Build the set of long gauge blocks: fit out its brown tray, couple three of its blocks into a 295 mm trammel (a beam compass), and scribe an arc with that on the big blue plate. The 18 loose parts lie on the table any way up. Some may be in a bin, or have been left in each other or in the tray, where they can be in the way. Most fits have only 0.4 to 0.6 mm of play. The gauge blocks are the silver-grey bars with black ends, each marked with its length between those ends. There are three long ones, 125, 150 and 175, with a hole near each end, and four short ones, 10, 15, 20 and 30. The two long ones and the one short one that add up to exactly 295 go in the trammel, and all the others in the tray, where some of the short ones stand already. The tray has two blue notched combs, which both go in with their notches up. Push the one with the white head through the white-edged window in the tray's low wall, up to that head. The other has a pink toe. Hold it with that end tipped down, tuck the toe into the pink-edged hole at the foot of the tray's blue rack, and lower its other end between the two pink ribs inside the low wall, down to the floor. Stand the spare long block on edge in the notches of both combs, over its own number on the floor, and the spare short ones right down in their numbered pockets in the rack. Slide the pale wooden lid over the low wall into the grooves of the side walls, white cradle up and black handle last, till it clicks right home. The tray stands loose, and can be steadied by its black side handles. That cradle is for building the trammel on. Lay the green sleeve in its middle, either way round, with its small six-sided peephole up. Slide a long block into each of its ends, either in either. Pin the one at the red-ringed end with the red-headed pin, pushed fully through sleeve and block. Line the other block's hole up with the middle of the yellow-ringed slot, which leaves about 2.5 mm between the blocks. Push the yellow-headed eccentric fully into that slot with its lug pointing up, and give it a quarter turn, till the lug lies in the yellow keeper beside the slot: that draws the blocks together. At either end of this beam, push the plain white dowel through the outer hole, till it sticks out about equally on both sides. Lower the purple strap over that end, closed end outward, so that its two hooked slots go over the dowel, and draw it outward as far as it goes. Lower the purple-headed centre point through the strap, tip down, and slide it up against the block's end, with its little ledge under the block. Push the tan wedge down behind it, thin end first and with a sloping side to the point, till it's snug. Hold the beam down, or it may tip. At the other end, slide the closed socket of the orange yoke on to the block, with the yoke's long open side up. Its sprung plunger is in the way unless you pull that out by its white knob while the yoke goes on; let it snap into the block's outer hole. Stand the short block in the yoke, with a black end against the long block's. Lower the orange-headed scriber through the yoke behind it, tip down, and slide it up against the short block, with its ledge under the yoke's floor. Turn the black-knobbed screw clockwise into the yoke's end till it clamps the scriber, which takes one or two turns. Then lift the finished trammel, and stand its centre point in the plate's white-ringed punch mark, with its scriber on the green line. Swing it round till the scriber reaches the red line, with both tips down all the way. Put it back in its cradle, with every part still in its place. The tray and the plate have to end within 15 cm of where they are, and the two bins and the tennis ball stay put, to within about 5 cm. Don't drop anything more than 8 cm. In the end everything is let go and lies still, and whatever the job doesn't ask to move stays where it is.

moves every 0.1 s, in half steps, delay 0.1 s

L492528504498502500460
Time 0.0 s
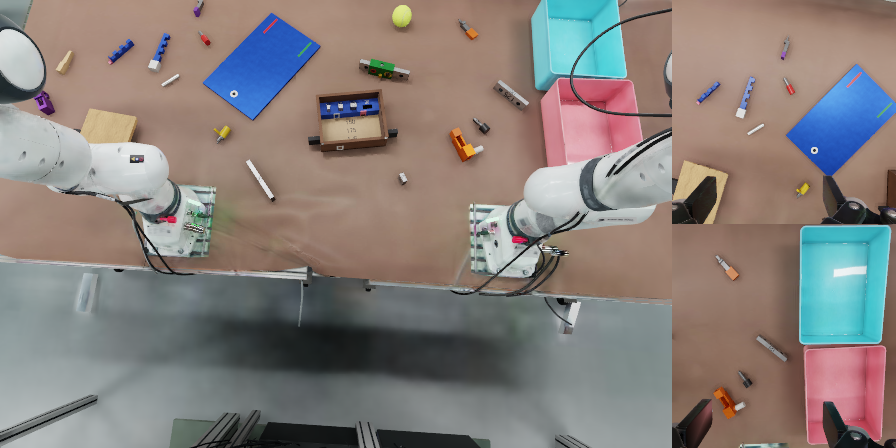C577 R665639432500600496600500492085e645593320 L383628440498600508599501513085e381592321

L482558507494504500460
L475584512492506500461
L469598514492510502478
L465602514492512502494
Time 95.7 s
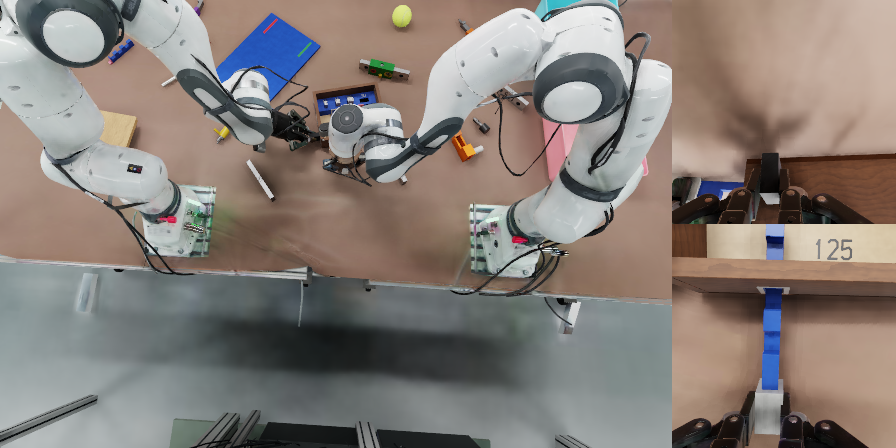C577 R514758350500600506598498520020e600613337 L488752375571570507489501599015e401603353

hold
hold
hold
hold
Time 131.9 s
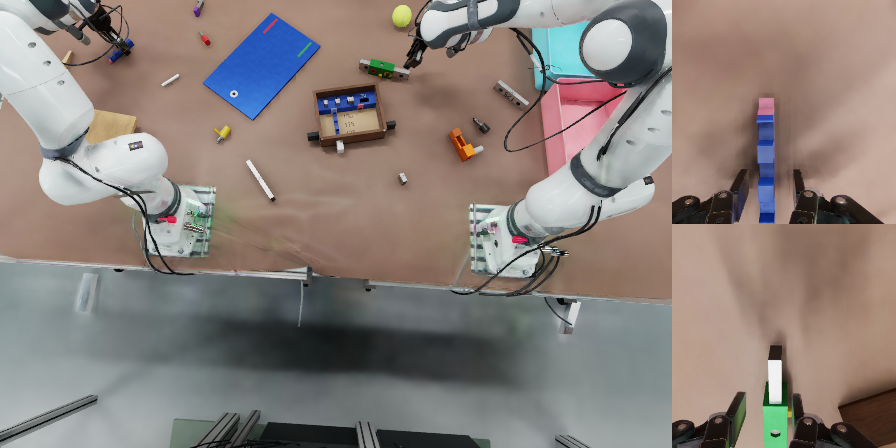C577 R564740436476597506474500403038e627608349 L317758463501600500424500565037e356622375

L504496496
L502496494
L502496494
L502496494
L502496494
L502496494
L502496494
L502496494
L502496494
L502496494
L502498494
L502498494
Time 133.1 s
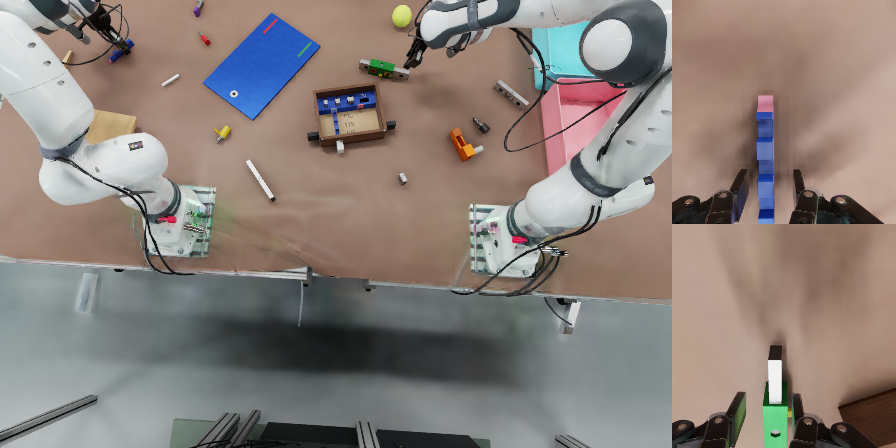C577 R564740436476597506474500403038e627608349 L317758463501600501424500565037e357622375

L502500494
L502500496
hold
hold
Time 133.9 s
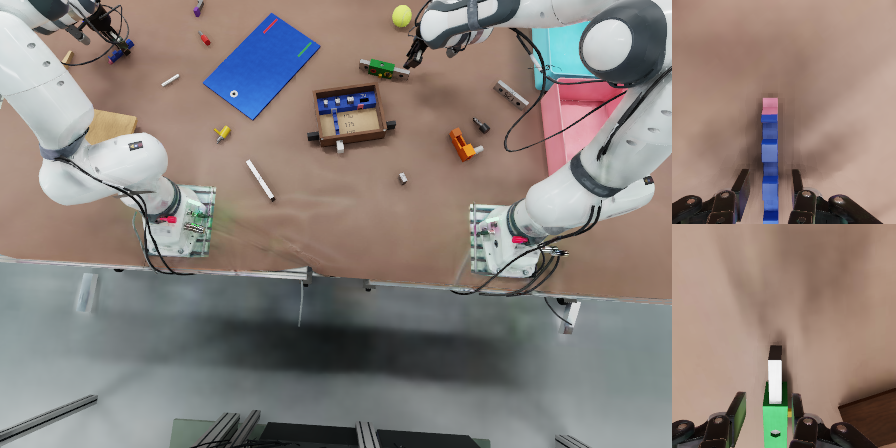C577 R564740436476597506474500403038e627608349 L317758462501600500424500565027e357621374

L500500502500500502482
L500500502500500500488
L500500502500500500488
L498500500500500500488
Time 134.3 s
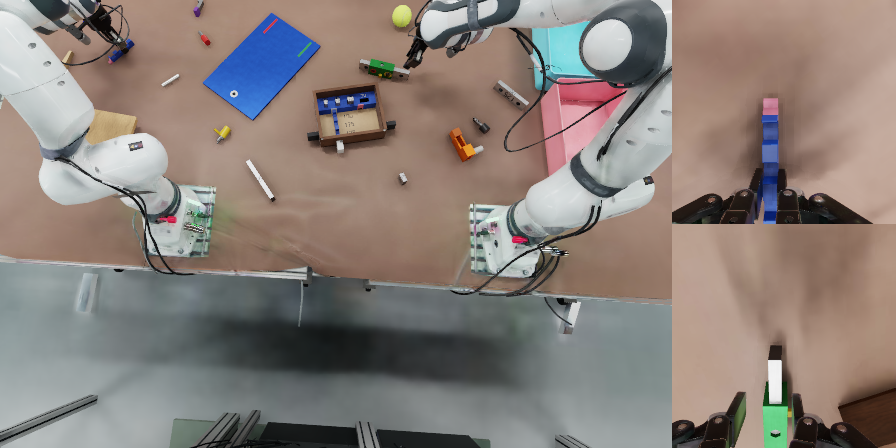C577 R564740436476597506474500403038e627608349 L317758462500600500424500565012e357621374

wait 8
R521486489504486498500 L500474502
R543472477508470494500 L500446502
R556460469510462491500 L514422495500504500490
R568452458510462491500 L529408488498510500490
R567448450505464490500 L539410480496512500490
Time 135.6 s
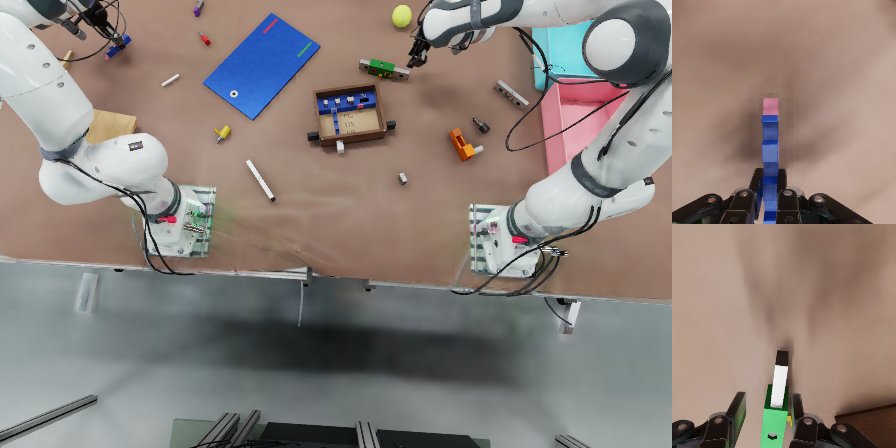C577 R568738436476597507488504401038e628607347 L318751463501600501424500565012e358618372

R565450444503466490500 L554418471496518500490
R563452444503466490500 L562426466494520502490
R561454446503468490500 L566432464494524502490
R549464453504476492500 L550450469494520504490
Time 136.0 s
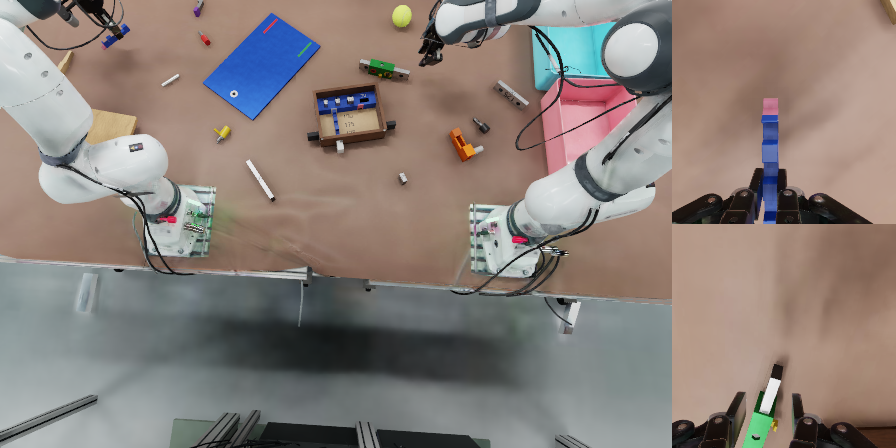C577 R575732433478597507505508400038e631602341 L325739461502600500429502571012e362611366

R549464453502476492500 L550452469494520504490
R551464451502472492500 L552452467494522504490
R557462451501468490500 L560448464494526504490
R548468457502476492500 L542460471494522506490
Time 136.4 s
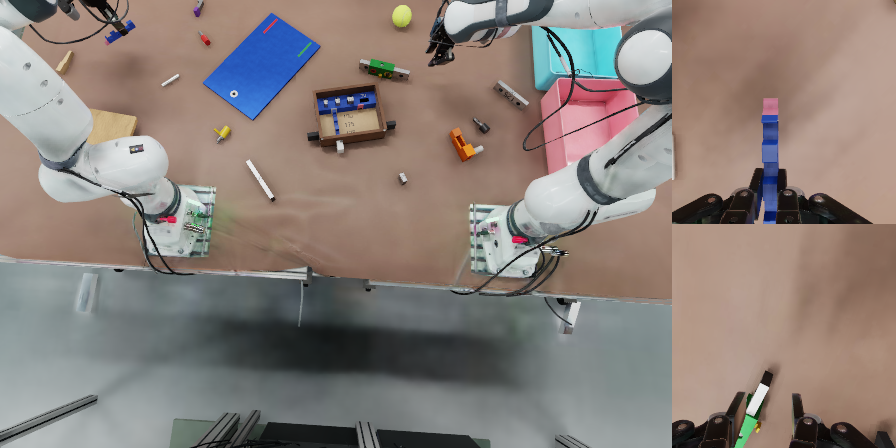C577 R581728430480598506520510402038e633599336 L334731457503600498436504577012e366606360

R549464455502476492500 L548460469494522506490
R551462453502474492500 L554464467494526506490
R555460451502470492500 L564464464494528504490
R561456448502468492500 L576468463494532504490
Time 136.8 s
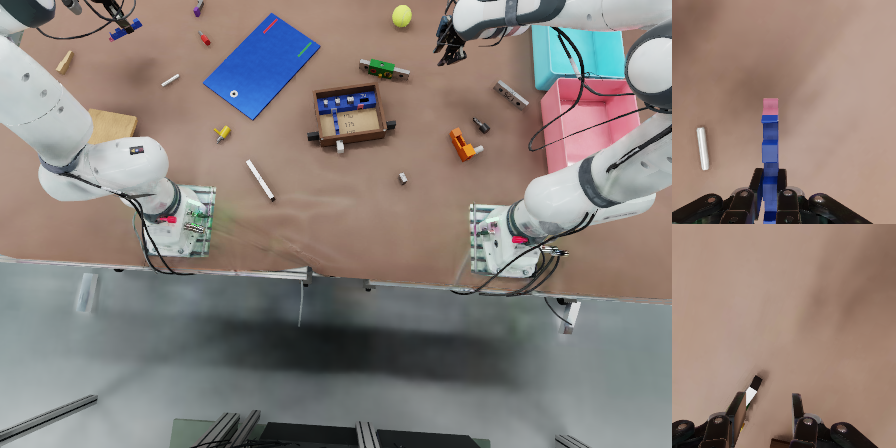C577 R586725427482598506533512406038e634597330 L343725454503600496445505583012e370602354

R563454448502468492500 L580474461494534504490
R563454446504468492500 L582478459494534504490
R561456448504468492500 L580486459494534504490
R561456446502468492500 L580490459494534504490
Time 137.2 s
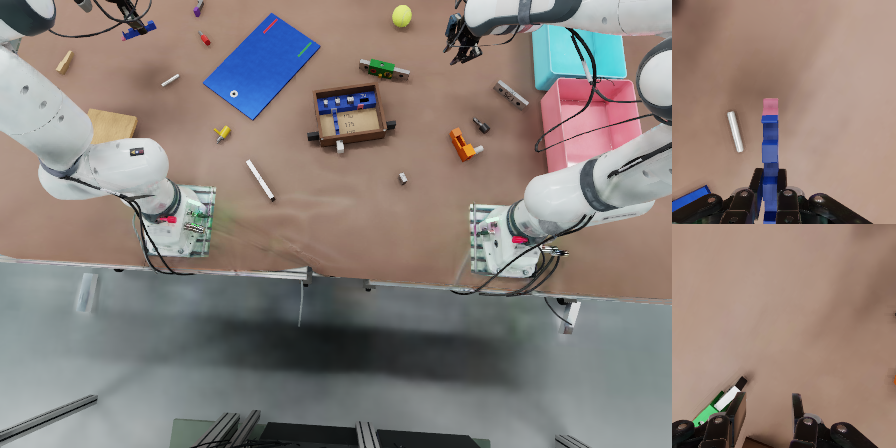C577 R593719424485599505550512414038e635594324 L357722449504600493458508590012e373599349

R561458448502468492500 L578494459494536504490
R549466455500478492500 L554494471494528506490
R550468457500478494500 L554494471496528506490
R551468455500476492500 L558494472496528504490
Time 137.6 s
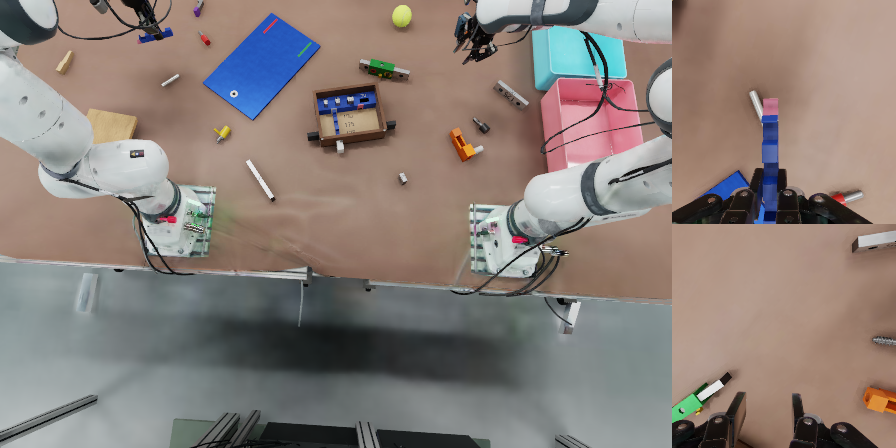C577 R599714420487599505563512423038e636593316 L370722444504599489472511595012e377597346

R557466454500472492500 L568494468496532504490
R552470459500478494500 L555494475496526504490
R554466459500478492500 L559494474496526504490
R556466457502476492500 L562492472496528502490
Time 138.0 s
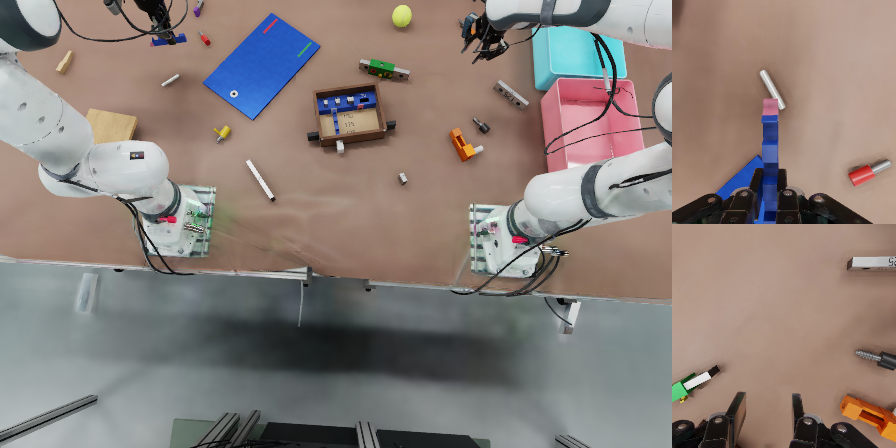C577 R604711418488599504573511432038e637592312 L381722440503599487485514598012e379596344

R561464454502472492500 L570492470496532502490
R554470457502478492500 L557492477498526502490
R558468456499476490500 L561492476498526500490
R557468454499474490500 L567492474498526498490
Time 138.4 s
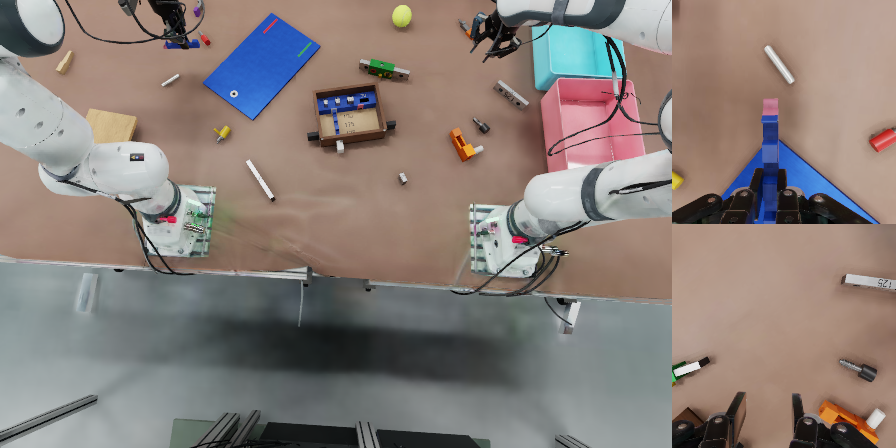C577 R609707415489599503581511443038e638591306 L391722436502599484498516599012e381596342

R563466454499470488500 L576492471496530498490
R558472460499478490500 L563492478498524498490
R562470458501476488500 L571492478498524496490
R566470458501474488500 L575492476496524494490
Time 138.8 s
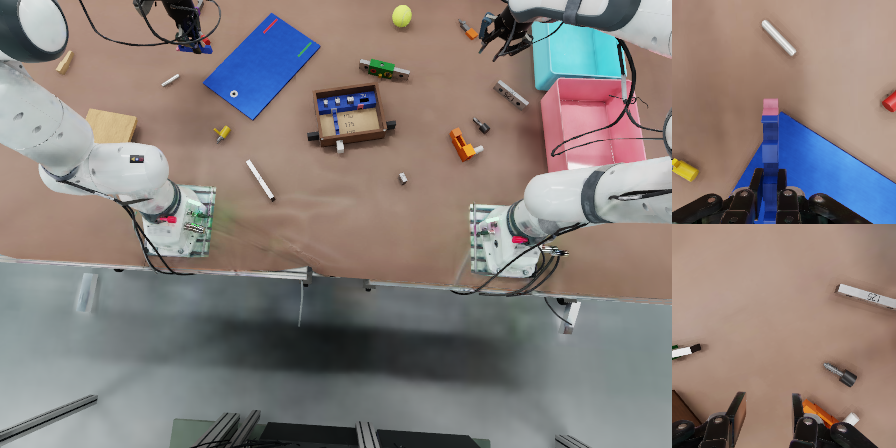C577 R613703413490599502588510454038e638591301 L401722432500598482512518598012e383596341

R569466454501470486500 L584492471496528494490
R562472458499478488500 L569492478498522494490
R562470456499476488500 L573492478498522494490
R562470456499474488500 L575492478496524494490
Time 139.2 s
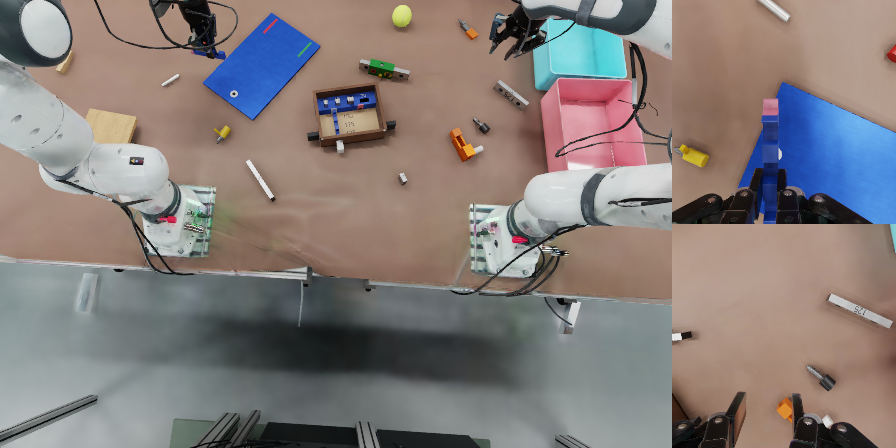C577 R619699410491600502594509467038e639591297 L412722427500598479524520595012e385596340

R567468454499470486500 L585492473496528492490
R558474458499478488500 L571492482496522494490
R558472458499478488500 L577492481496522492490
R560470456499474488500 L581492483496524492490
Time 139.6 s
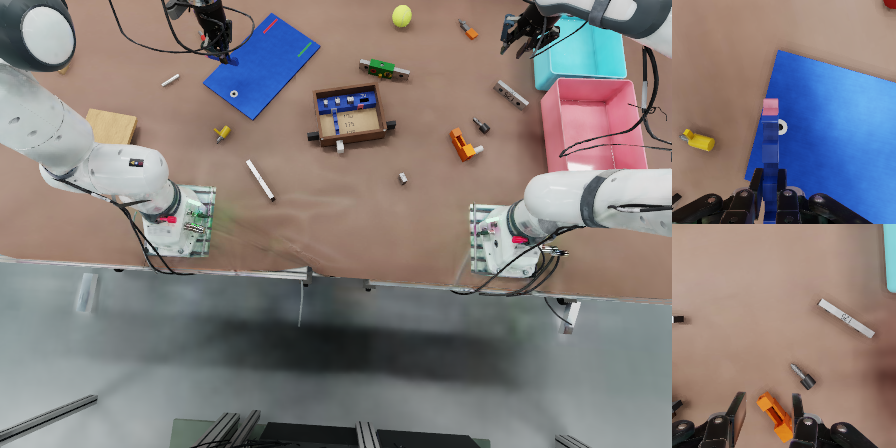C577 R624695407493600501598507480038e640592292 L423722423499597477536521591012e387596340

R565468454499470486500 L591492483495528490490
R558472458499478488500 L576492489496522492490
R544482463499488490500 L582494491494522492490
R532490468499494490500 L588496491493524490490
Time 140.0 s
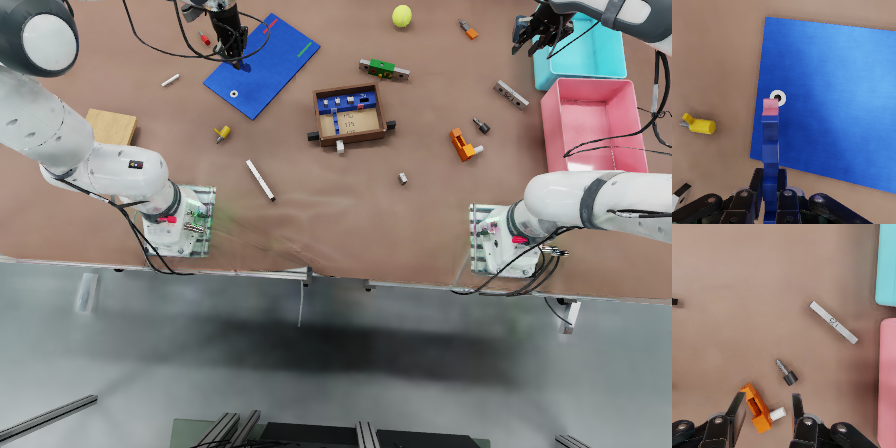C577 R630691405495600501600505493038e641592289 L433721418499597476548522585012e389596339

R526498472499498490500 L600498490491528488490
R525500474498498492500 L584500497493522490490
R523500475498500492500 L588502495491522490490
R523498477498500492500 L592502495491524490490
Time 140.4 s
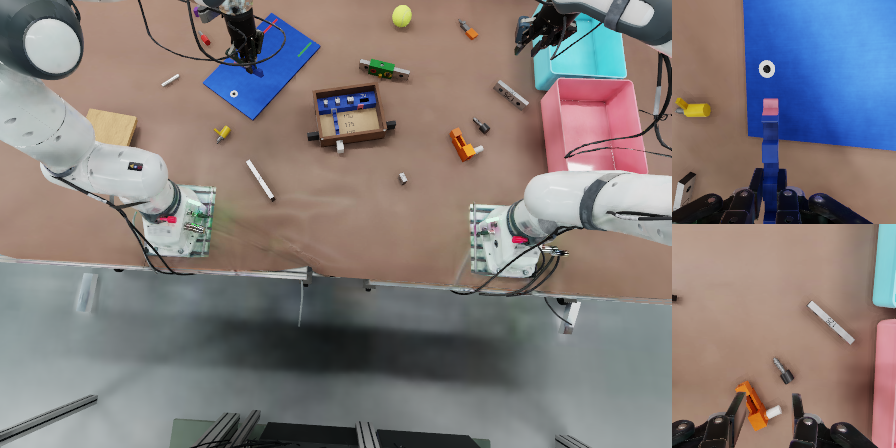C577 R631690404496600501600504495038e641592287 L443721414498597474559522578012e391596340

R519498479500500494500 L604500490491528488490
R513496485 L588500495491522490490
R507496490 L592500493491522488490
R504498496 L596500492491524488490
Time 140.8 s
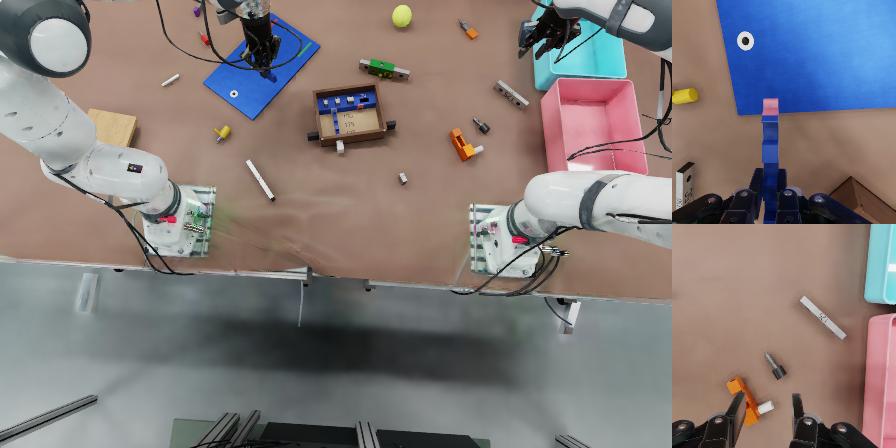C577 R633690402499600500600501496038e641593285 L454721410498596472569522569012e394597343

L603500488489526487490
L588500493491520488490
R498502504 L594502492491522488490
R498502504 L596502492491524488490
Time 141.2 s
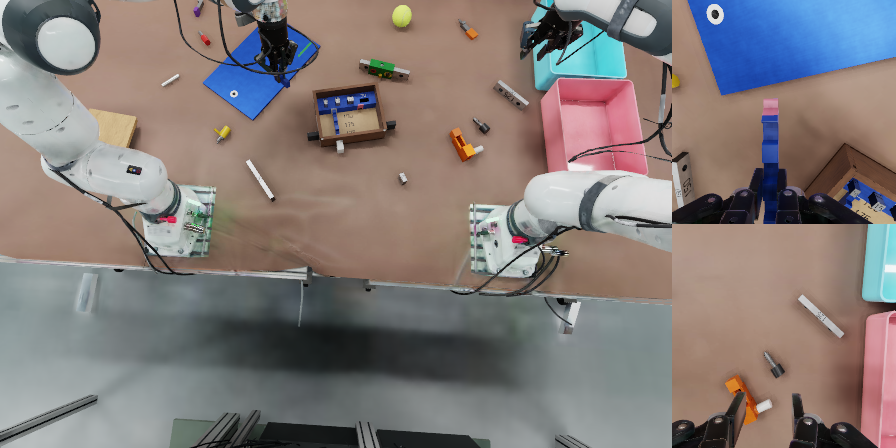C577 R634690401499600501600501496038e641593283 L465721406498595470578520560012e397599346

R498502504 L605500488489526489490
R498502504 L590500493491520490490
R498502504 L594502492491522488490
R498502504 L594502492491524488490
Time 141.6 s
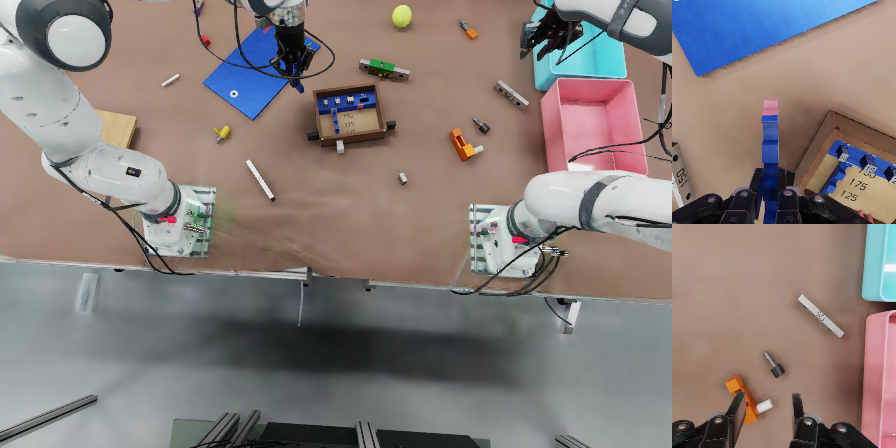C577 R634690401499600501600501495038e641593283 L476721402499595467585518550012e400602350

R498502504 L602502490491528488490
R498502504 L586502497491522490490
R498502504 L590506497493522490490
R498502504 L592510499493524490490
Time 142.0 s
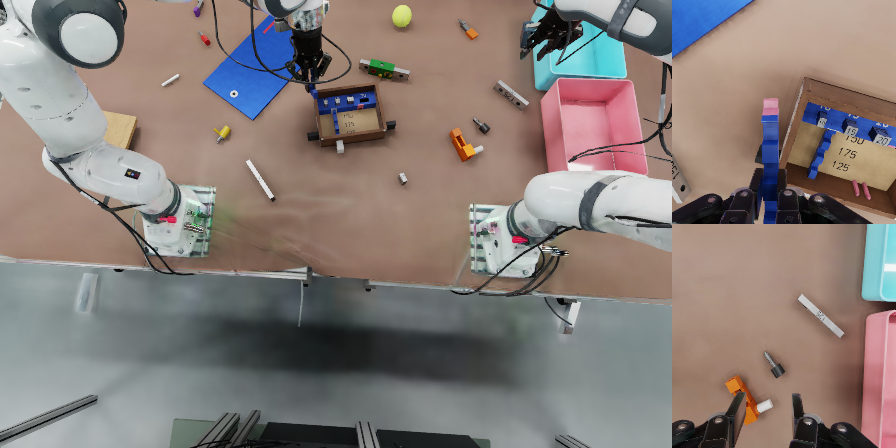C577 R634690401499600500600501495038e641593284 L488720398499593464591515539012e404605354

R498500504 L600514496493528488490
R498500506 L580514501496522492490
R498498506 L582520503496522492490
R498496506 L584526503496524492490
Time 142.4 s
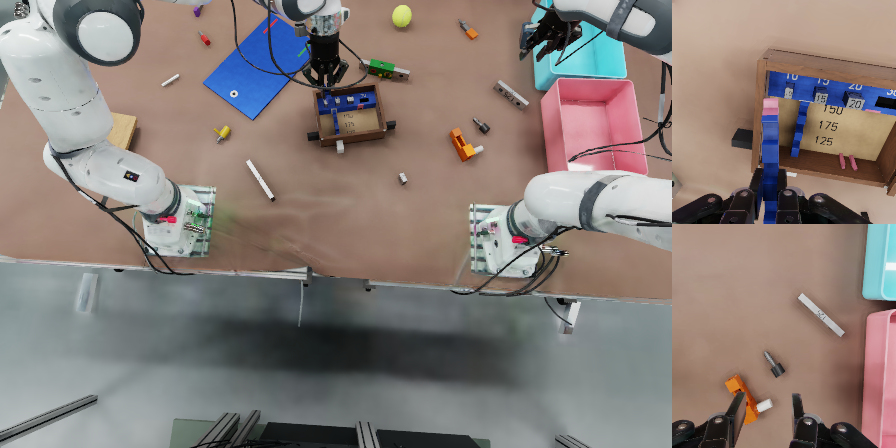C577 R633690401499600500600501495038e641593284 L499721393500592461595511527012e408609358

R498496506 L594530500495526490490
R498498504 L578526505498520492490
L580534503498520492490
L580540503497522490490
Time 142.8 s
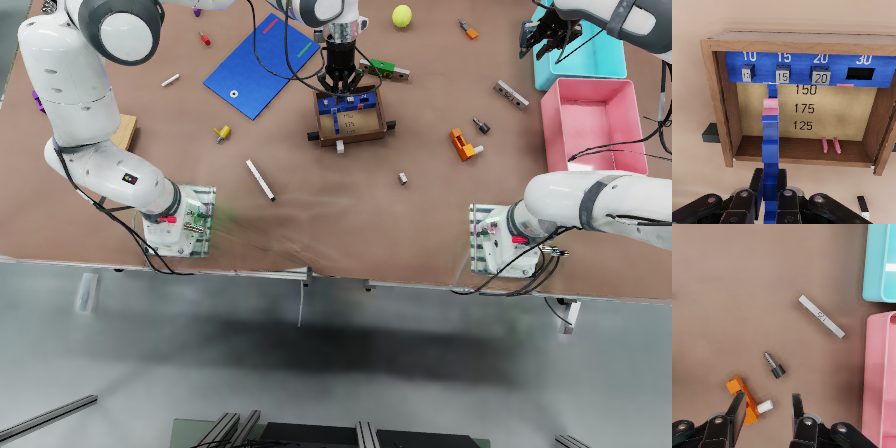C577 R633690401499600500600501495038e641593284 L509724390500591459598508516012e414615362

L584544503495524490490
L582552503495522490490
L575558508498518492490
L563558512498514494490
